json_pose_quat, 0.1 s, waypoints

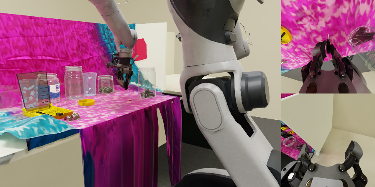R 351 -452 340, 89 37 -28, 37 -93 -3, 121. L 375 59 80, 10 -6 -99, -35 -94 2, 11. Camera -429 1017 274, 58 -79 -19, -81 -59 0
{"right": {"position": [0.351, -0.452, 0.340], "rotation": [0.126, -0.786, -0.142, -0.588], "gripper": 0.121}, "left": {"position": [0.375, 0.059, 0.080], "rotation": [0.019, 0.983, -0.174, 0.052], "gripper": 0.011}}

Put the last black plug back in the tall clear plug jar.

{"left": {"position": [0.370, 0.048, 0.128], "rotation": [0.062, 0.948, -0.276, 0.146], "gripper": 0.000}}
